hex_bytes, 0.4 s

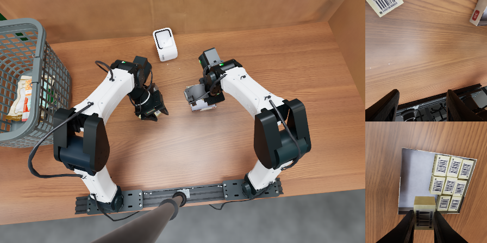R 86 735 353, -12 98 18, -32 -21 92, 19. L -91 714 262, 44 86 -25, 88 -36 32, 47. Camera 824, -1 95 32, 100 1 0

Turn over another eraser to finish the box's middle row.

6FD8D6986A51742946E0C9036BC80895A948AE48C7
